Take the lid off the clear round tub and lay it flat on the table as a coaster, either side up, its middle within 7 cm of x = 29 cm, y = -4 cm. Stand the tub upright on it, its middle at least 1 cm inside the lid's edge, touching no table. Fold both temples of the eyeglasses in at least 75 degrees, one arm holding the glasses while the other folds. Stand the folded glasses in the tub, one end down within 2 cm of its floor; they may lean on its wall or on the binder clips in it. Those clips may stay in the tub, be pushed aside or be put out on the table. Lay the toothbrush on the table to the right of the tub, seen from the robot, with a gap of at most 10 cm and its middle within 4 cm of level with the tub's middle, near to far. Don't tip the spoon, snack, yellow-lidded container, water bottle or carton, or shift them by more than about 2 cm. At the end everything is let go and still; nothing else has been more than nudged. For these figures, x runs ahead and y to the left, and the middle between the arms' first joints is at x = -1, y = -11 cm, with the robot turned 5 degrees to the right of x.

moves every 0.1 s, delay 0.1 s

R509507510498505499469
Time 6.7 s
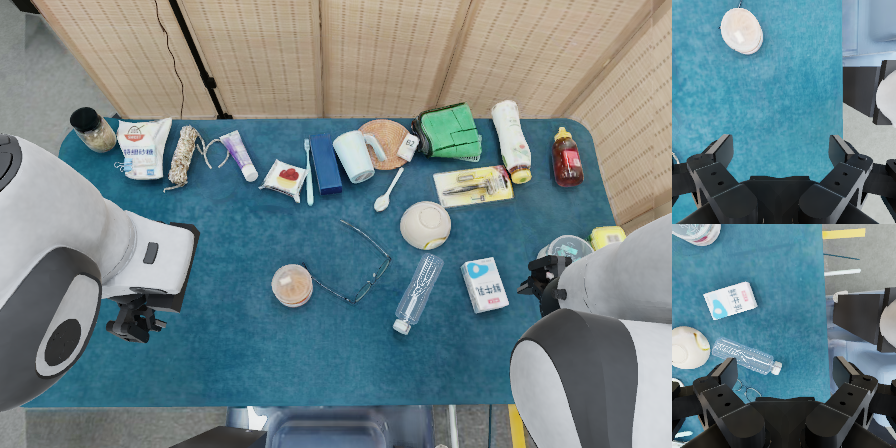C568 R564637266501600498491498400085e550550152 L438636279498600498490498401085e425551162

R517515519496510498469
R523520526495511498472
R521518526496511498482
R520514523496511497491
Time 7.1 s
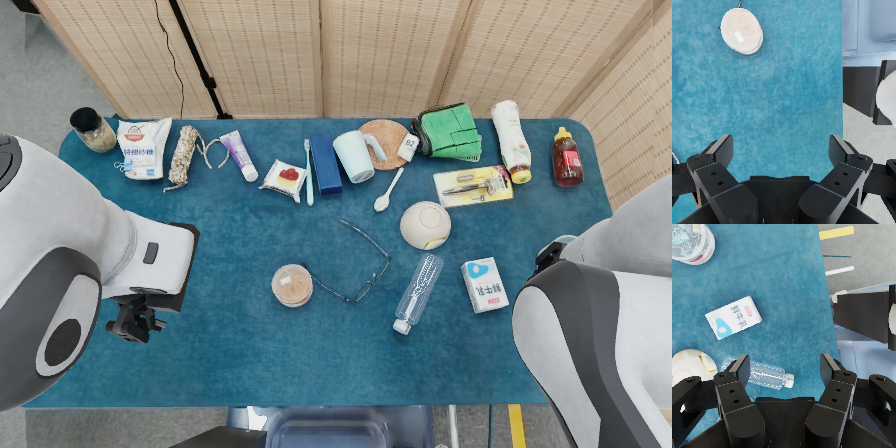C568 R570643273502600492477493403058e550546165 L438636279498600498490498401085e425551162

R520515522496511496500
R520518525496511496500
R521518525496511497500
R520516523496510497500
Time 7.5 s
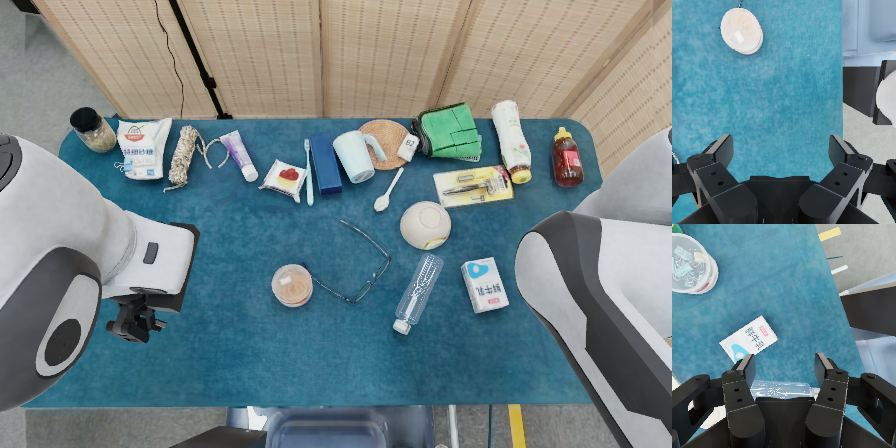C568 R579650283505599486461489409054e553543182 L438636279498600498490498401085e425551162

R521516524496510496500
R520516524496511496500
R520516524496511496500
R521516523496511496500
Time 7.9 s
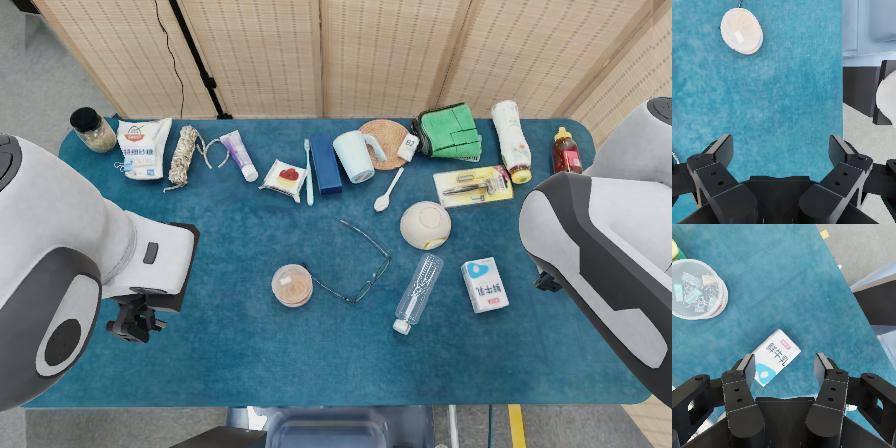C568 R587657292507598480446487417054e557544199 L438636279498600498490498401085e425551162

R521516523496511495500
R521516523496510495500
R521517524496510495500
R521517524497511495500
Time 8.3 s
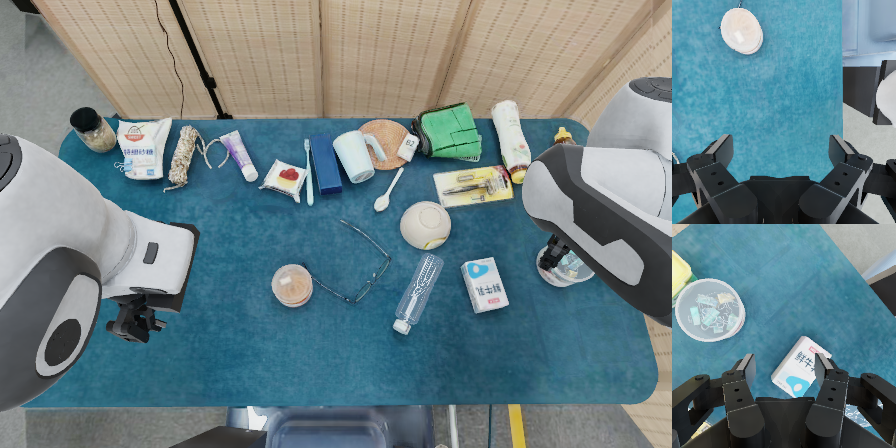C568 R596665301509596474433487427054e562549215 L438636279498600498490498401085e425551162

R521516523497511495500
R521516523496510495500
R521516523496510495500
R520516524496510495500
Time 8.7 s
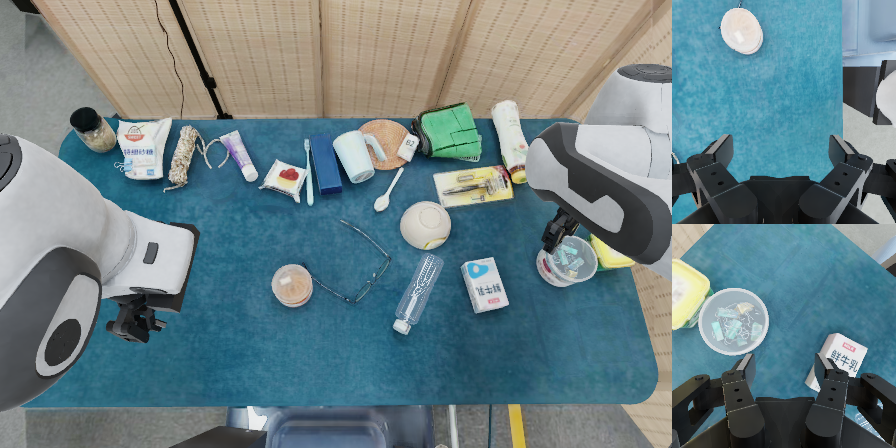C568 R604672310512594468421489440054e566557229 L438636279498600498490498401085e425551162

R520518522496511494500
R520519522497511494500
R517518520497509494500
R511511512498505497500
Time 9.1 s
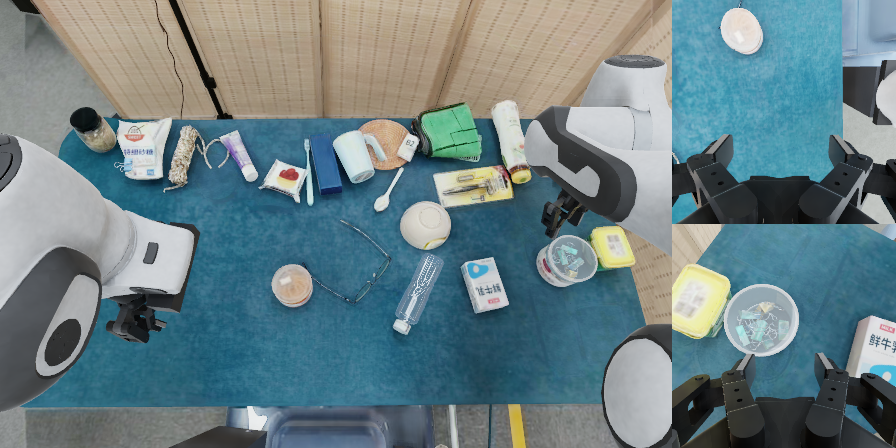C568 R611679318513592462413493452054e569566240 L438636279498600498490498401085e425551162

R507508509498504497500
R507509507499505497500
R507513508498505497500
R506512507498504498500
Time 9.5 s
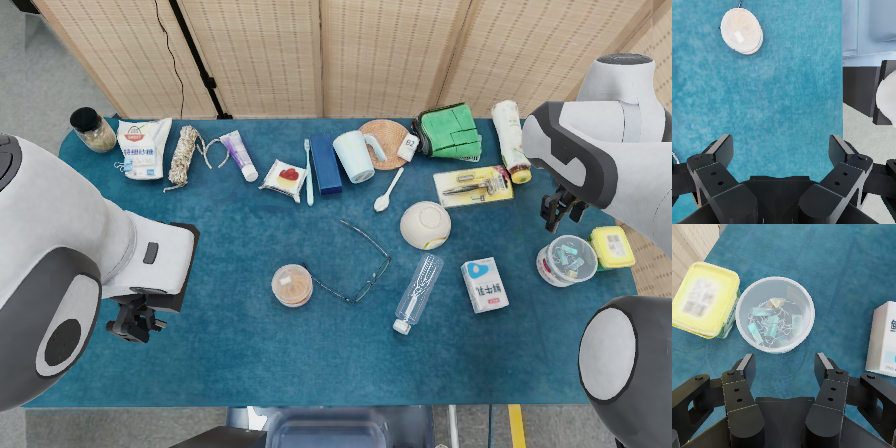C568 R616684323515590459409496460054e571574247 L438636279498600498490498401085e425551162

R505507505499503498500
R504504504499502498500
R503505503499502498500
R503506504499502498500
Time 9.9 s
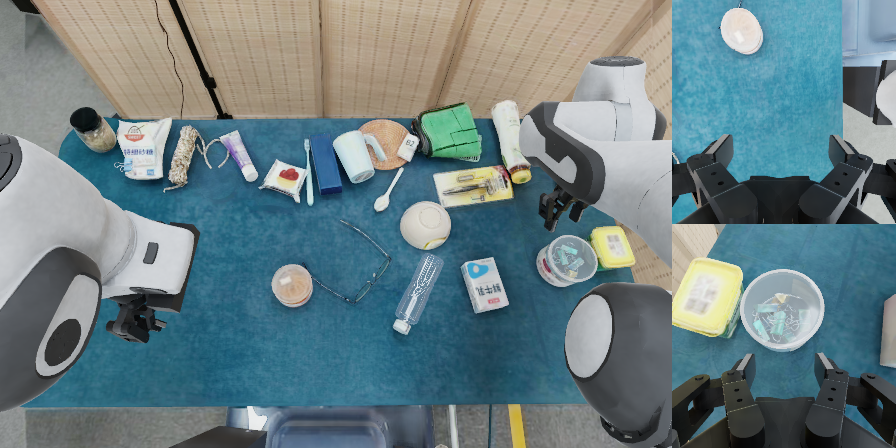C568 R618688325515589457407498463054e572579250 L438636279498600498490498401085e425551162

R504506504499502499500
R504505503499502499500
R502503502
hold
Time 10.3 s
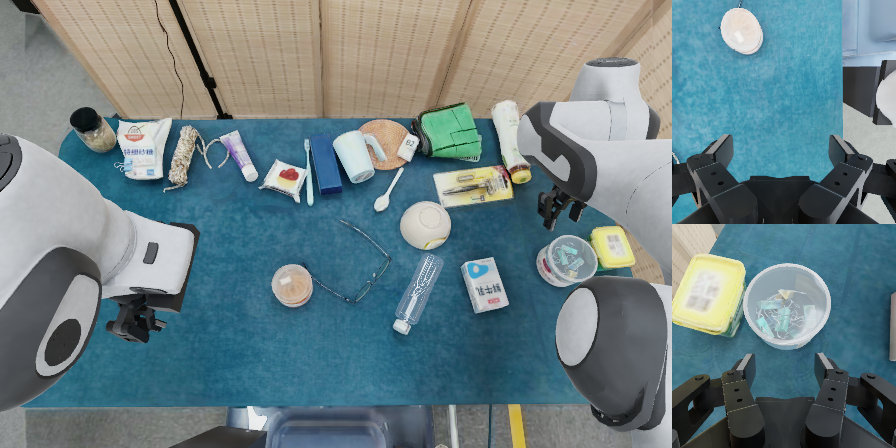C568 R619690326516588456406500466054e572582252 L438636279498600498490498401085e425551162

hold
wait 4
R500511497 L514504503500499497500
R500523495 L529507506500499495500
R501526494 L531509507500499495500
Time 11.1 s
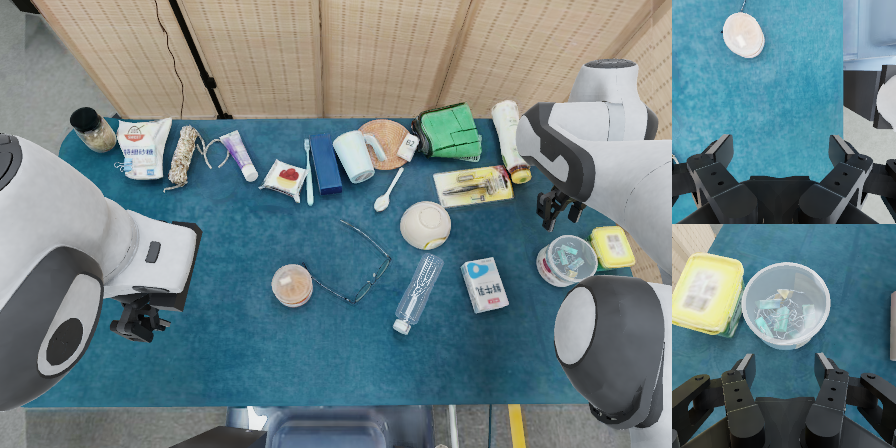C568 R619692325516588455406499466054e572582253 L441637279501600498491498400085e425551163

R502523495 L530509507500499495500
R502517495 L530507508500498494500
R502516495 L529507507500499495500
R503515493 L530508507500499495500
